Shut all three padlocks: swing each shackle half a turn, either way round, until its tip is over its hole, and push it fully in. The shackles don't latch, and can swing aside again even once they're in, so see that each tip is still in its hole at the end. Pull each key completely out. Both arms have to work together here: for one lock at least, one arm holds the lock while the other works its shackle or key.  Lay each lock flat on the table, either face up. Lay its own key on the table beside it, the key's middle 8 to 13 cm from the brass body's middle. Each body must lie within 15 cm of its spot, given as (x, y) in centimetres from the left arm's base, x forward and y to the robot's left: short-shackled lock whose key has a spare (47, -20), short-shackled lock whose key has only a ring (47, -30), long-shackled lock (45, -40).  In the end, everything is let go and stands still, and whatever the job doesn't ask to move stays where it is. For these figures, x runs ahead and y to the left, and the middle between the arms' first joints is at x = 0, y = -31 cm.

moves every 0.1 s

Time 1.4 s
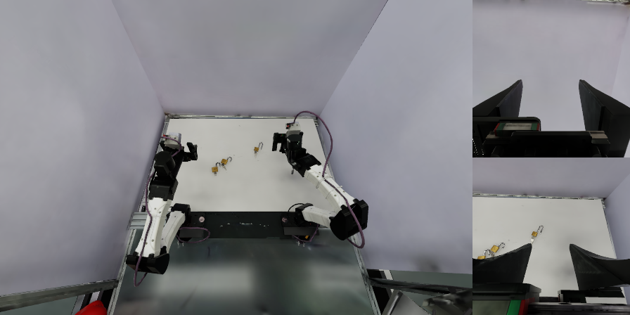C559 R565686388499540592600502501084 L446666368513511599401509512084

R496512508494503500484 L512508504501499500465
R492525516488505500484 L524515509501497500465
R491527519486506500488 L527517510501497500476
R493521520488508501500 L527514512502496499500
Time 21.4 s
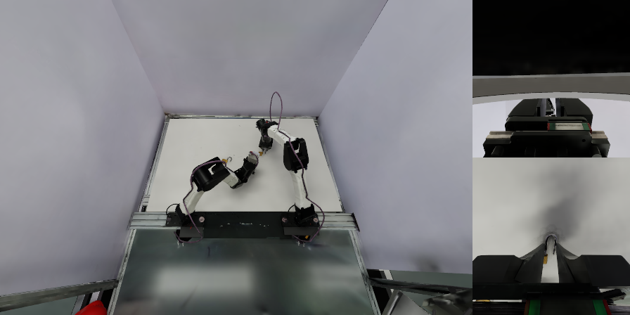C559 R555743413523594526592487464024 L531743388538532587408499540014

R536486489495500481490 L497496492
R531490491495500485490 L498496493
R527490492496500486490 L498496493
R524490493496499487490 L498496494
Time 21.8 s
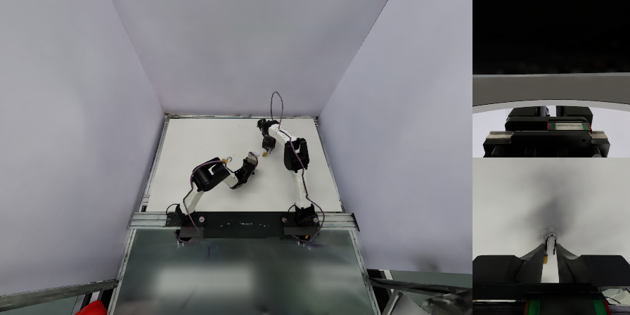C559 R561741411532592523590477464024 L531743387538531587408500540014

R523491493496499488490 L498496494
R521492494496499489490 L499496494
R520492495497499490490 L499496494
R519493495497499490490 L499496495
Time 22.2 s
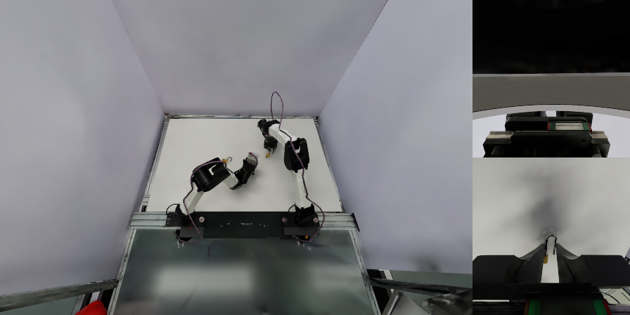C559 R565740410539590520589469465024 L531743387537530588408500539014

R518493495497499490490 L499496496
R518493495497499490490 L500496498
R516494495497500492490 L500496500
R513494497498500493490 L501496501
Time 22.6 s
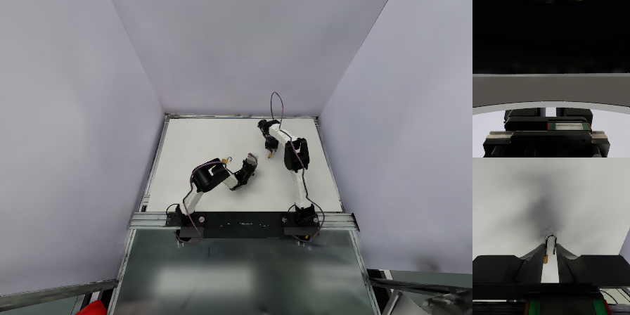C559 R567739409543588519587465466024 L531743385537531588408500539014

R511495498498500494490 L501496501
R509495499499499495490 L501496502
R508495499499499495490 L501497502
R508496499499499495490 L501497502
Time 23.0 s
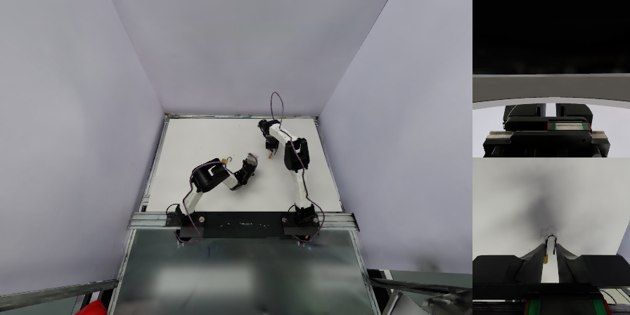C559 R568739408545588519587463467024 L530743385537531588408500539014

R507496499499500496490 L501496502
R505497499499500497490 L501497502
R503499500 L501497502
R502502499 L501497502
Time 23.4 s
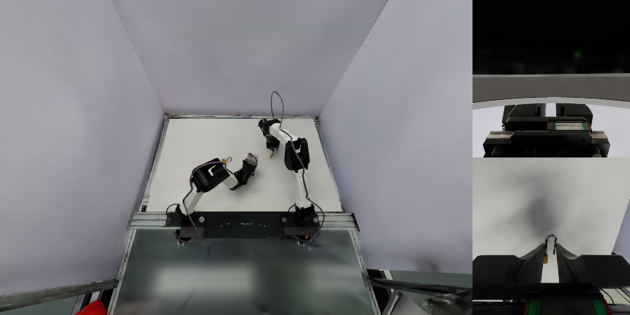C559 R570737408547586519586460467024 L530743385537531588408500539014

R501503499 L501497502
R500504499 L501497502
R499504499 L501497501
R499504499 L501497501
R499504499 L501497501
R500504499 L501497501
R500504499 L501497501
R499504499 L501497501
R499504499 L501497501
R500504499 L501497501
R500503499 L501497501
R499503499 L501497501
R499503499 L501497501
R499502500 L501497501
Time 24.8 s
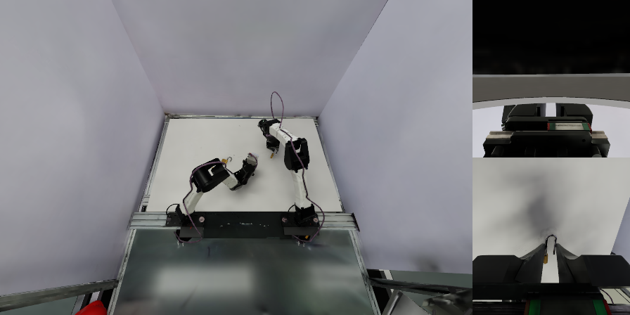C559 R570738408548586518585460467024 L530743385537531588408500539014

L501497501
L501498501
L501498501
L501498501
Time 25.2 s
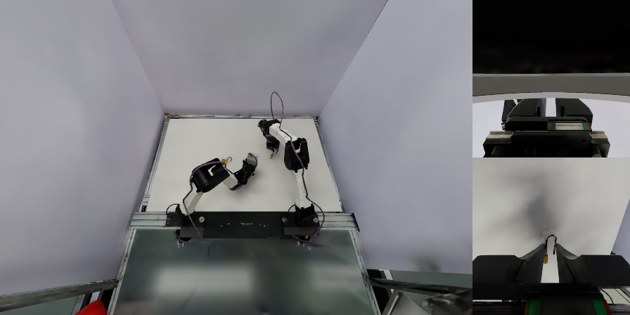C559 R570738408548586518585459467024 L531742385537531588408501539014

R491502504502500505490 L501499501500500500536
R483504508504501510490 L501499501500500501536
R475506511505501514490 L501499501500500501532
R470507514507501516490
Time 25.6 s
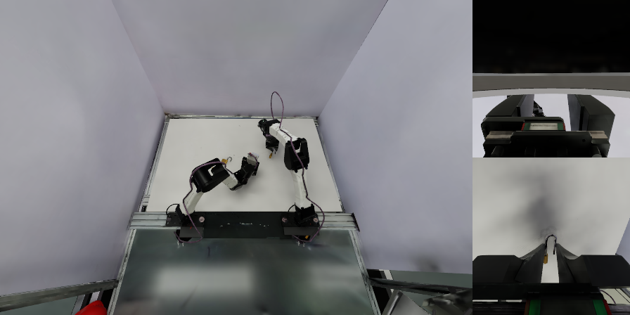C559 R567739409543588519587465467024 L531742385537531588408501539049

R468507514507501517490 L505495507501500501500
R467506515507501518490 L510490513502500501500
R466506514507501518490 L518491522504500500500
R463507514507501519490 L522497525505501500500
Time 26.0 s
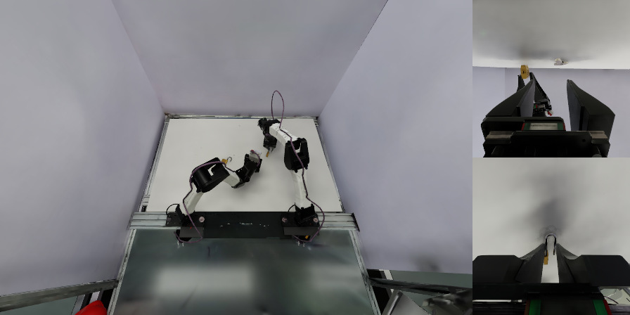C559 R562740413533592523591476465024 L536735389539524589408504539049

R468506511506501516490 L514509519503500503500
R467507510506500516490 L510525517501500505500
R469506509505500514490 L507532514499501506500
R471505508505499513490 L508528515500501505500
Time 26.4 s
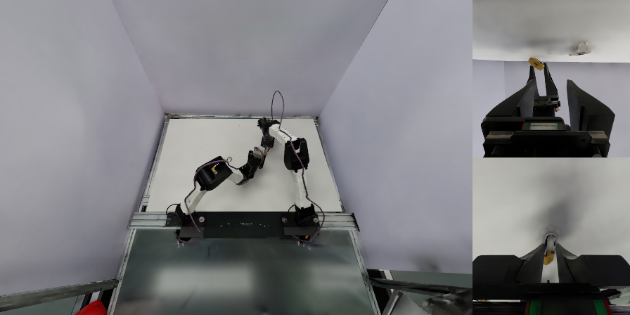C559 R556742415523594527592488463024 L541734395539521590408503539049

R474503506504499512490 L506526515499501504500
R478504504503499510490 L504525513499501504500
R480503502502500508490 L504525511498501504500
R482501502502500507490 L503526508498502505500
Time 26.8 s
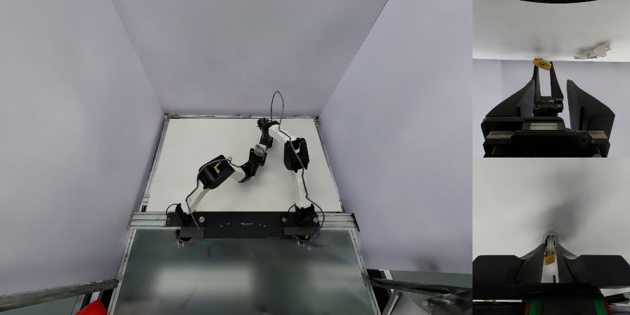C559 R553744416518594528593493463024 L543734400538519591407503538049

R484501501502500506490 L502527507497502505500
R486501501502500505490 L501529507497502505500
R488501501501500505490 L501530507497501505500
R488500501501499504490 L501531507497501505500
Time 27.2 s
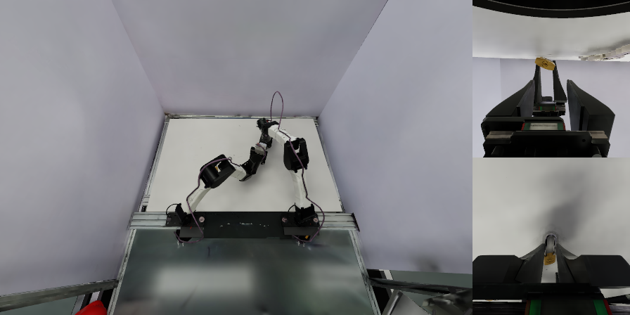C559 R552744417517594529593495463024 L545735403538518591407504537049

R488500500501499504490 L500530504497501506500
R490499501501499504490 L499529501497502506500
R492500501501500503490 L498527499496502506500
R497499500 L497527499496502506500
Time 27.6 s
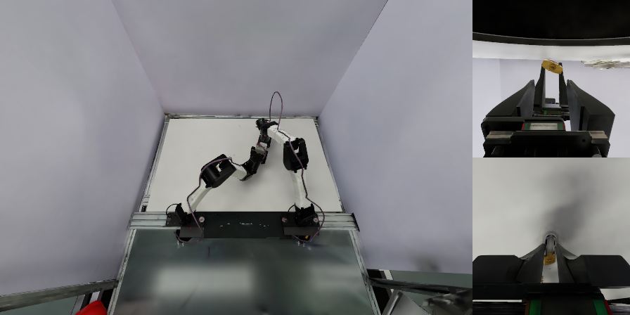C559 R550744417514595530593498464024 L545735404538517591407504537049

L497527499496502506500
L497527499496501505500
R501498500 L497525498497501505500
R501497500 L498519498497501504500
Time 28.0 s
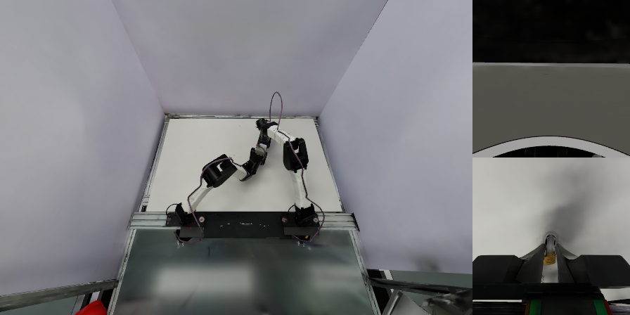C559 R549745417513595529593499464024 L544741404538521590408501538049

R501497500 L499508498
R501497500
R501497500
R501497500
R501497500
R501498500
R501498500
R501498500
R501498500
R501498500
R501498500
R501498500
R501498500
R501498500
R501498500
R501498500
R501498500
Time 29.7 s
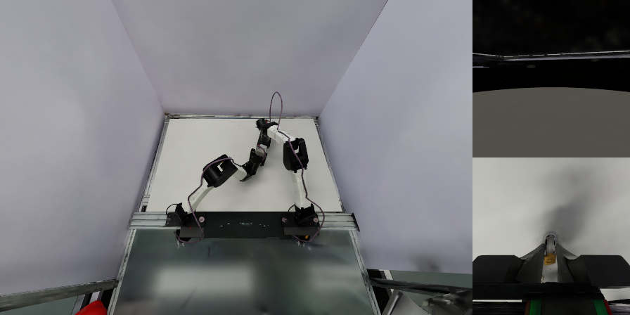C559 R549745417513595529593499464024 L544743403538523590408500539049

R501498500
R501498500 L500499500501500500460
R501498500 L500499500501500500460
L499499501501499500462
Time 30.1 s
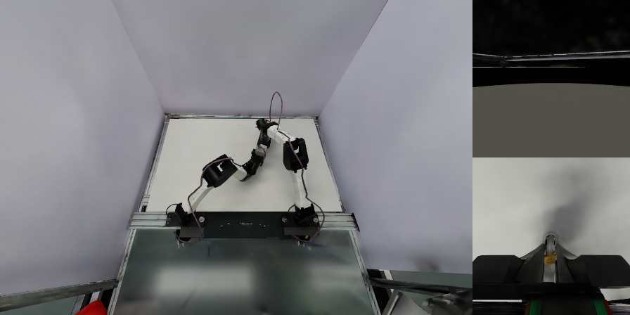C559 R549744416513595529593498463024 L545743403539523589408500539029

L499499501501499500471
L499499501501499500471
L500499500501499500471
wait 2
R499500498499500500490 L499500503
R498501495497500501490 L500501505
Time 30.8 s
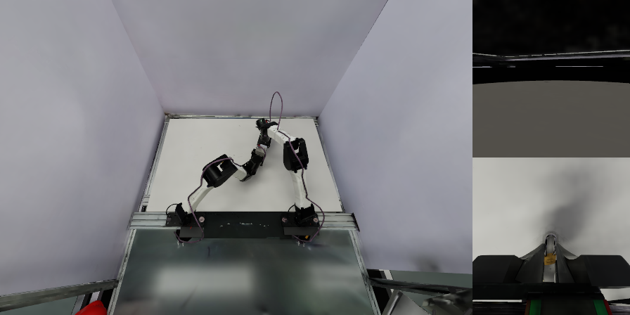C559 R549744417513595530593499463024 L545742403539522589408500540029

R497502491495500502490 L501502507
R495502490494500502490 L503502507
R494502488493499503490 L503502508
R493503486491499503490 L504503510
R492504483490499504490 L504503511
R491505481489499505490 L505504512
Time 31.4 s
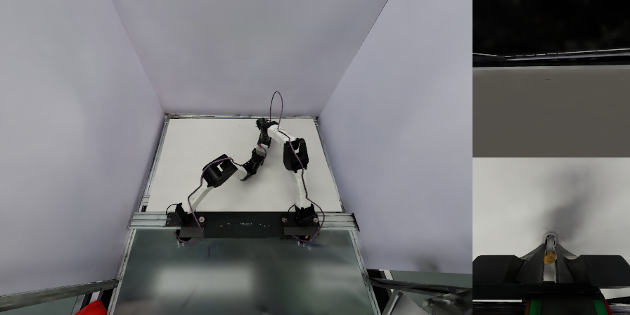C559 R550743416514595529593498463024 L545742404539523589408499540029

R491507481489499505490 L503506510
R490507482490499505490 L502507510
R490507483490499505490 L501506509
R490507484490499505490 L501506509
R490507484490499505490 L501506509
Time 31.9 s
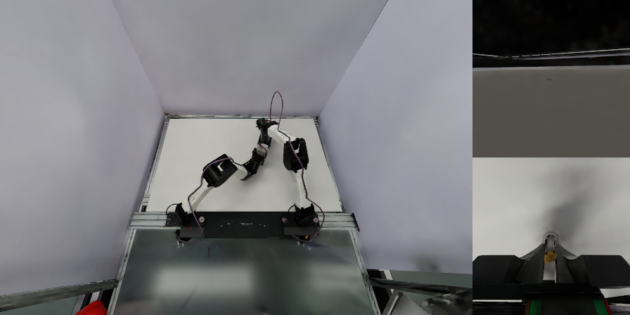C559 R550743416514595528593497463024 L546741404539523589408499540029

R490507484490499505490 L501506509
R489508483490499504490 L500508508
R488511482490499504490 L498511506
R487513481490498504490 L498512506
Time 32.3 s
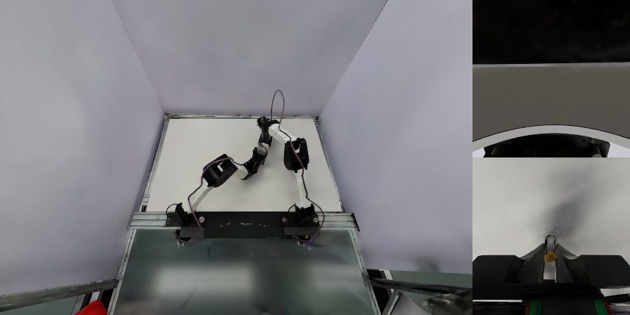C559 R551741417514595528592498462024 L547740405539521590408500540029

R487514481490498504490 L498513506
R487514481490498504490 L497513506
R492511493497498502527 L496511501498499500529
R496509505503498500527 L494509497498499500529
R497491506503498500526 L488495481498499500527
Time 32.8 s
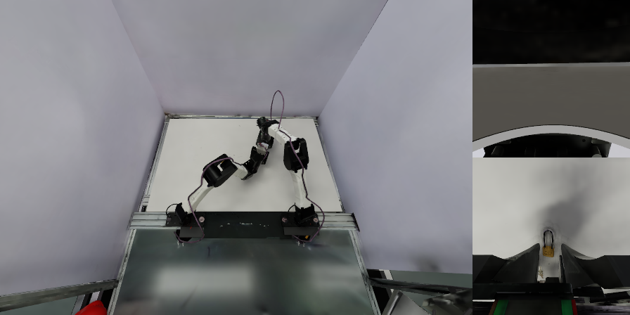C559 R550742415513596526593498463048 L546740405539521590408500539054

R500472512505499499500 L482482464
R501471514505500499500 L473472463494500501500
R501476515506500500500 L472459470491500500500
R503491509504500499500 L477462481490500500500
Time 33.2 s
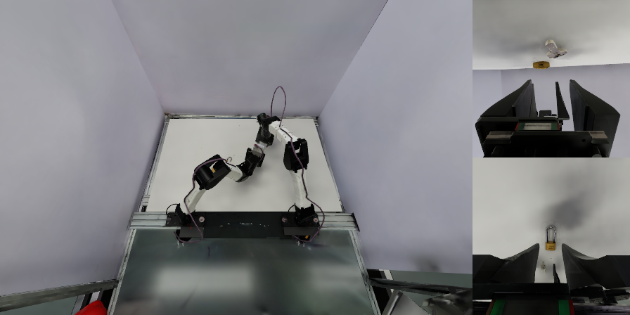C559 R549735416512595527593499463050 L537732397537526589408498538057

R504500506503500498500 L470479481485500503500
R503499509504500499500 L462498479480501507500
R502499510504500499500 L462514479479501508500
R500493497509497498500 L461515477478501508500
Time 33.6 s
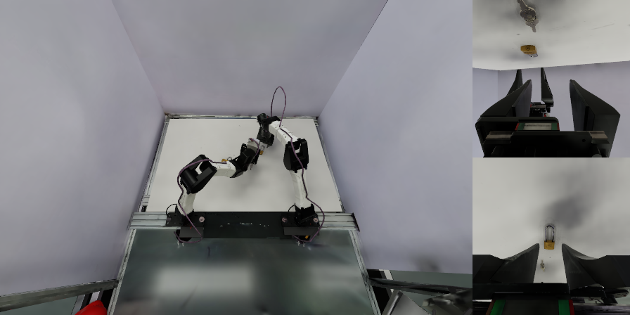C559 R550735415513596527593498463050 L527725395534537586407499538057

R497486484515494497500 L462514475478502507500
R496483478516493497500 L466514474479502507500
R489477479519491498500 L467512478480501507500
R487481484520491499500 L470512480480501506500
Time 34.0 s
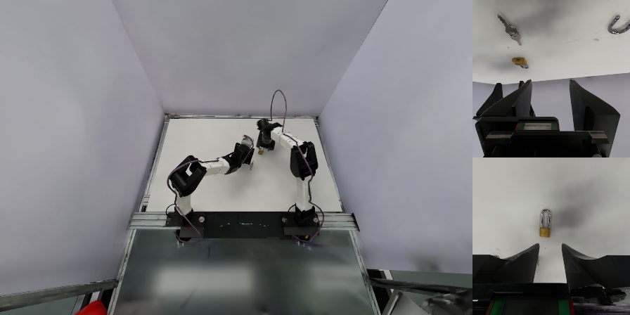C559 R549731406513593535595498469050 L519725392533551580408499538057

R492494475517491497500 L471513482480501507500
R493499471516492496500 L474509487480501506500
R492498471517492497500 L479503493481501505500
R492496471517492498500 L484499498482501504500
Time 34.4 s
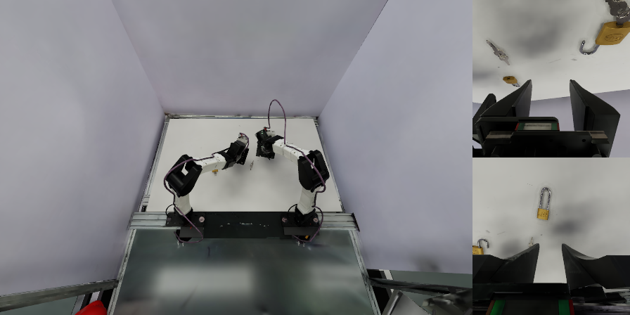C559 R548730390511587548598499479050 L509728390527567569408498538057

R492496471517492498500 L487501501482501504500
R493496470517492498500 L488507502481502505500
R493497469517492498500 L488516502479502507500
R493499468516492499500 L487525500477503509500
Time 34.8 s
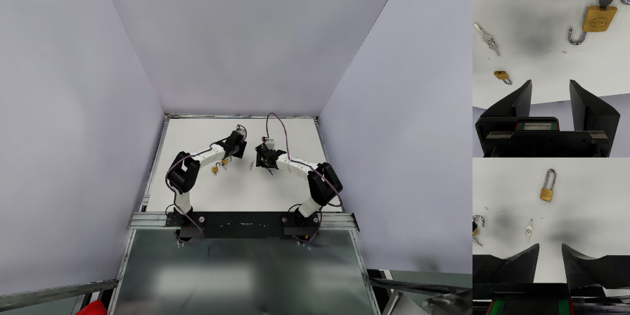C559 R546728376507580559599499489050 L505725396524575561407500537057

R494499472514493499500 L488527498478503509500
R494499477513495500500 L489524496480503508500
R495500482511497499500 L491520494483503507500
R497502488508498499500 L493516493486503505500
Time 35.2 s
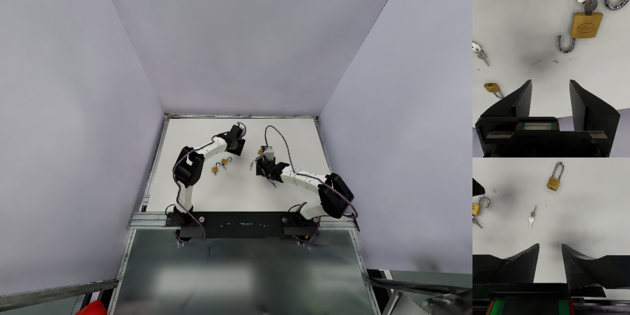C559 R544727366502574567600499499050 L502729399520584550407500537057

R499502496506500500500 L494517494487502505500
R500503502504502500500 L494518496487502505500
R500504504503503500500 L495519497487502504500
R499504504503502500500 L494520496488501504500
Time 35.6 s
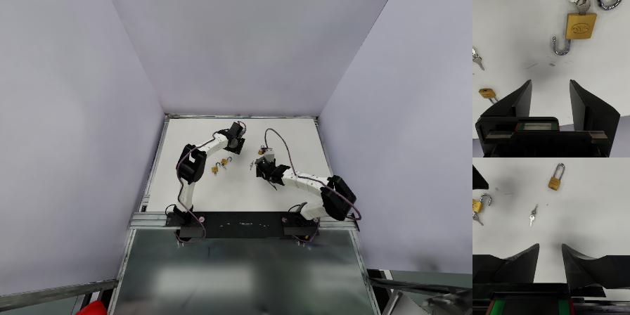C559 R544727365501572569600499499050 L501731400517588543407499538057

R499505504502502500500 L494519494488501504500
R499505504 L495517495489501504500
R499505503 L496516496489502503500
R500506501 L496515495490501503500
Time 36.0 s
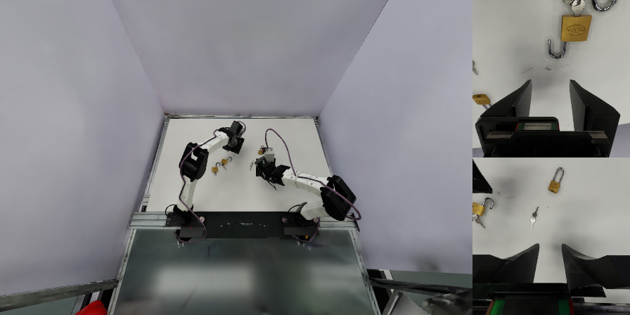C559 R544727366501570571600500498050 L499734402515591538407499538057

R500506500 L497513493491501502500
R501505499 L498511492493501502500
L500510491494501501500
L501509492495501501500
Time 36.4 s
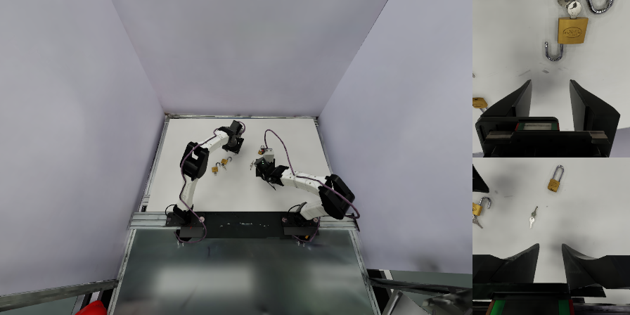C559 R544728366502571571600499497050 L499734402514592536407499538057

L501509492495501501500
L501509492495501501500
L501508493495501501500
L501506495497501500500
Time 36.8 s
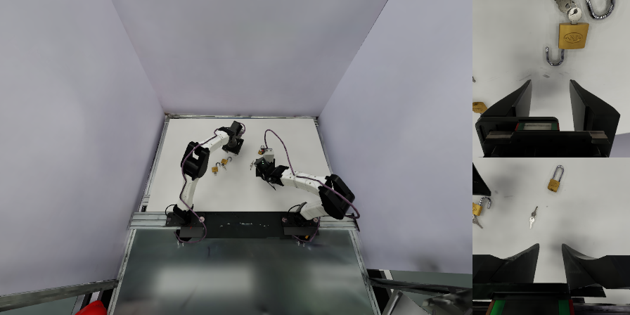C559 R544728366502571571600499497050 L498736401513594533408500538057

L500502497
hold
hold
hold
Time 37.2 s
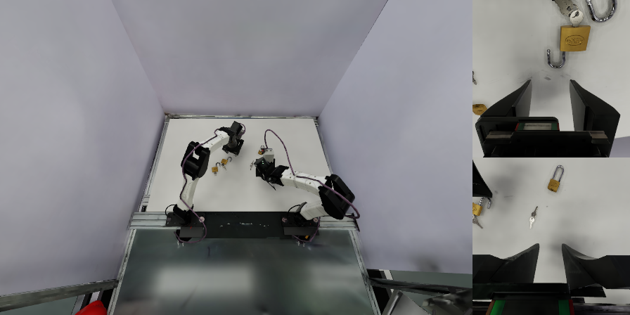C559 R544728366502571571600499497050 L499737400514594532408500539057

L498505499501499500492
L497511498503498499492
L496515497502498499494
L496514498503498499500
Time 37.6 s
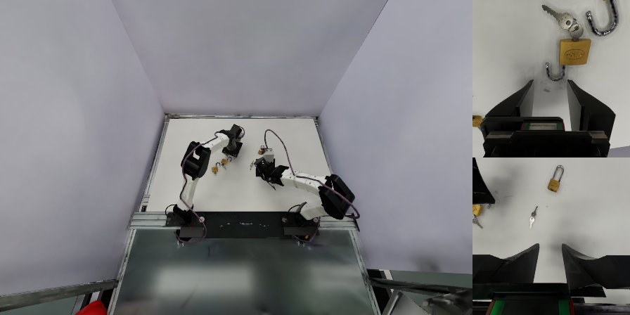C559 R544728366502571571600499497050 L497742398513595530408500539049

L500504503505498498500
L501501504505498498500
L500499503504498498500
L499499502503498499500
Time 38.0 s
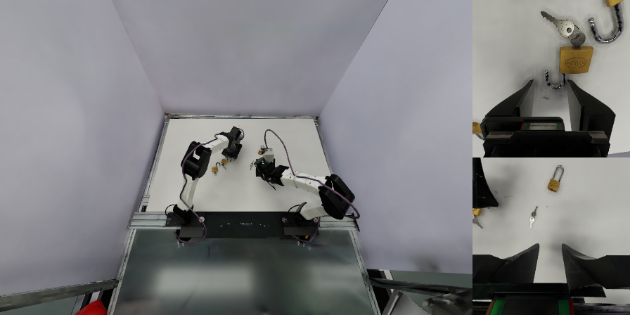C559 R544728366502571571600499497050 L497745397513595530408500539049

L498500501503498499500
L498502499502498499500
L498502500502498499500
L498502500
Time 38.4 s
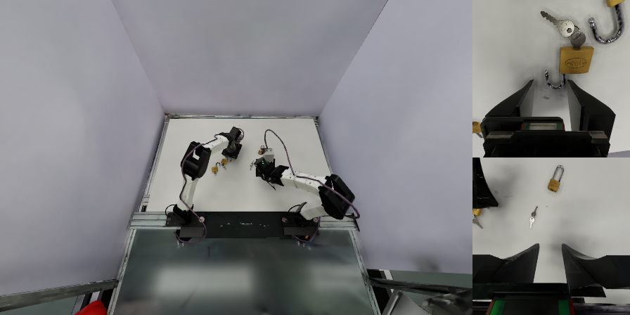C559 R544728366502571571600499497050 L497745397513594531408500539049

L498501499
L499501499
L498502499
L498502500
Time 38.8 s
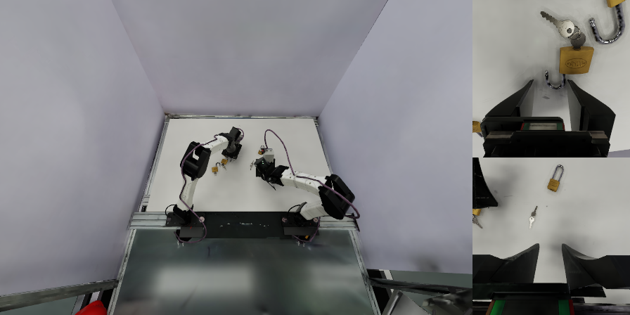C559 R544728366502571571600499497050 L497745397514594532408500539049

L498502500
L498502500
L499501499
R486497508506498502484 L499500500500498501460
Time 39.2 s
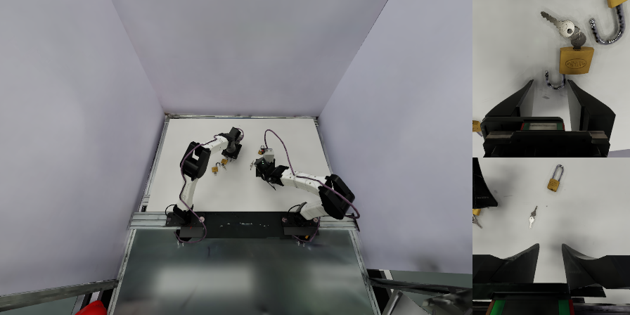C559 R544728366502571571600499498048 L497745397514594532408501539044

R473495515512495503484 L500499501500498500460
R469493518514495504487 L499499502500499501462
R464494520516494504500 L499499502500499501474
R462493521517493504500 L499499501500499501474
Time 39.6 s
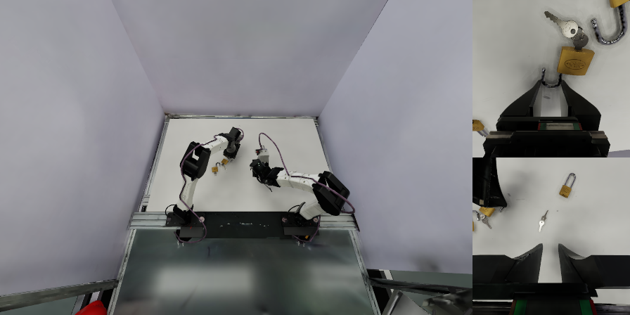C559 R536729369497565576600501504034 L497745397515594532408501538027

R457494520518492504500 L499496503499491501474
R455495520518491504500 L500494504499482501490
R455493520518491505500 L501493505499476501490
R456491521519491506500 L502493507500474501490
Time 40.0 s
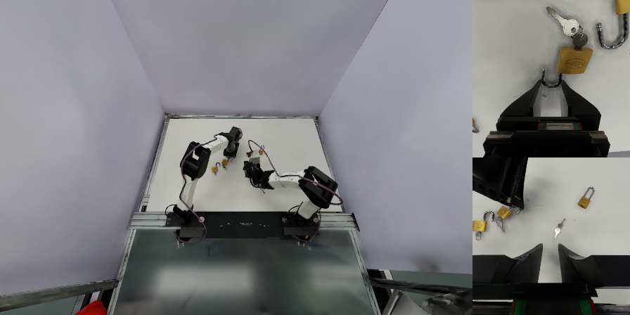C559 R524733372488556582599500515034 L497744398510594533403502525027

R457490520518492507500 L501495508500473501490
R457490519518492507500 L502497507499473501490
R459490518517493507500 L504497506499474501490
R460489518516493508500 L505497505499474502490
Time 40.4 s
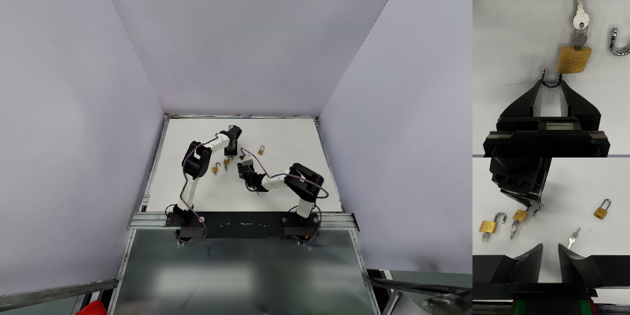C559 R515736374481548586597499522034 L496744400503594534400502504027

R469484516514495508500 L504497503500481502490
R469481516513496509500 L504497502500482502490
R469480515512496509500 L503498502500483502490
R469483514511496509500 L503498503500483502490
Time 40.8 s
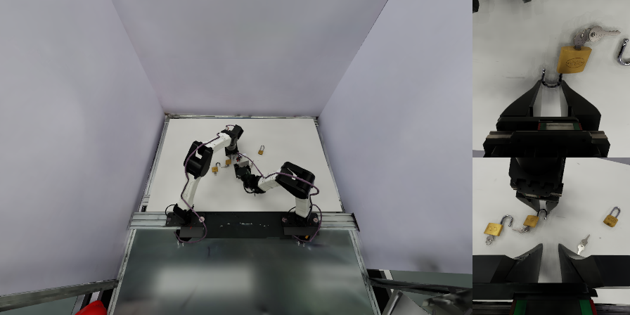C559 R509739377475541588596498528034 L497744401496594534401502483027

R474487511509496507500 L504499503500486502490
R478487510508497506500 L504499502500489502490
R480487509507497506500 L504499502500491502490
R480488508506498506500 L504499502500492502490
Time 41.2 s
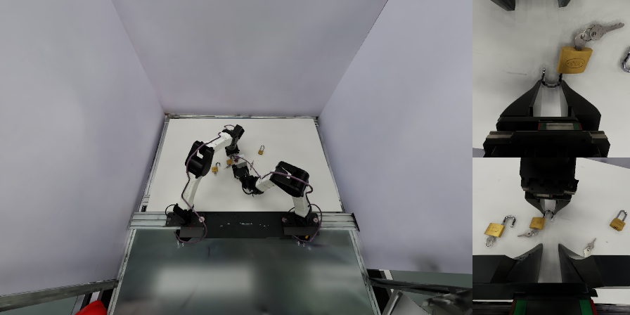C559 R506741378473538589595497530034 L498744402493594533404502473027

R481490507505498505500 L504500502500492502490
R481491507505498505500 L504500502500493502490
R483489507505498505500 L503500502500494503490
R485487507505498505500 L503499501500496503490
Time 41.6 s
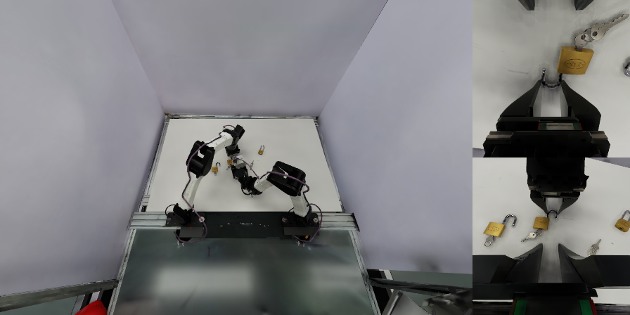C559 R505743378473537589595497531034 L498745402491594532406502467027

R487485506504498505500 L503498501500498503490
R487485506504499505500 L503498501
R487485506504499505500 L503497501
R487485506504499505500 L502498500
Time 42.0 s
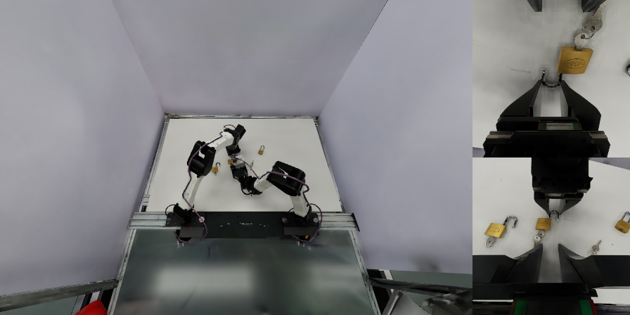C559 R504742379472536589595497531034 L499744403489594533406501466027

R488487505503499505500
R492492503502499503500
R496497501
hold
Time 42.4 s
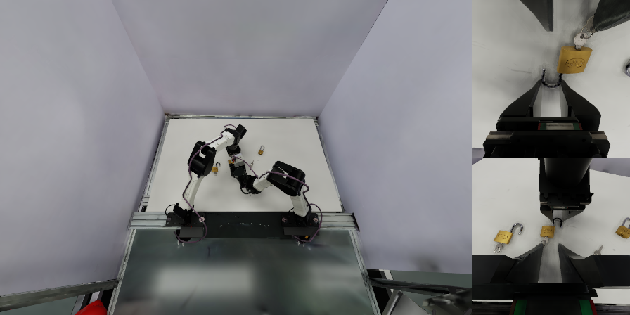C559 R501739380470532590595500531034 L499744402488594532406500465027

hold
hold
hold
hold
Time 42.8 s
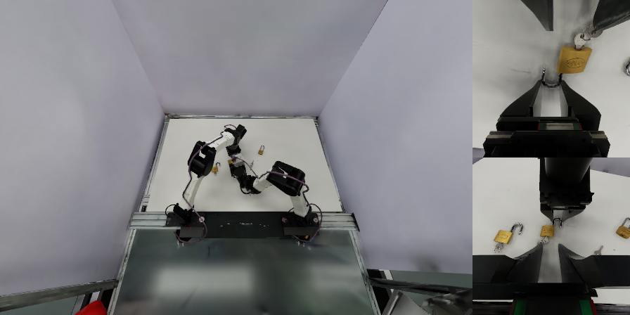C559 R501739380470532590595500531034 L499744402488594532406500465027

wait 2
R496503503500501500500
R494505506500502500500
R492507508
R495507507500503500500
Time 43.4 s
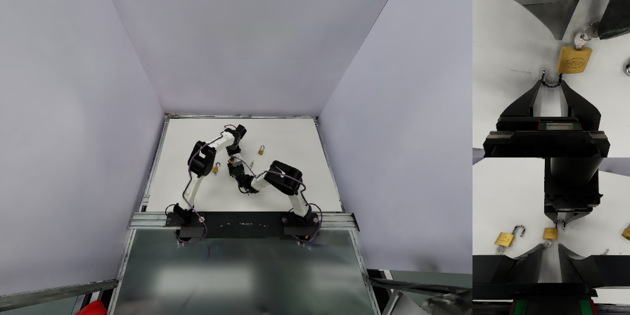C559 R499740381470532590595500532034 L499744402488594532406500465027

R498507507500503500500
R499506507500504500500
R501504505500504500500
R504506504500504499500
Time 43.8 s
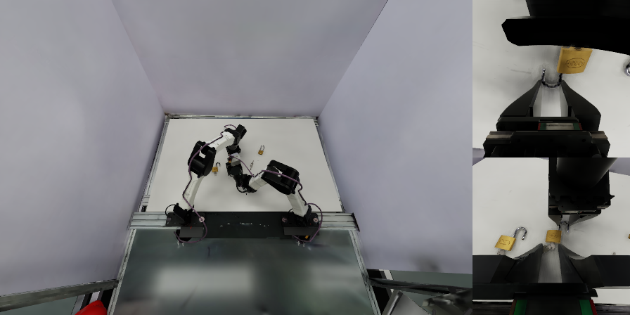C559 R496741383470532590595501532034 L499744402488594532406500465027

R506509504499503499500
R507509504499503499500
R507509503499503499500
R508508502499503498500
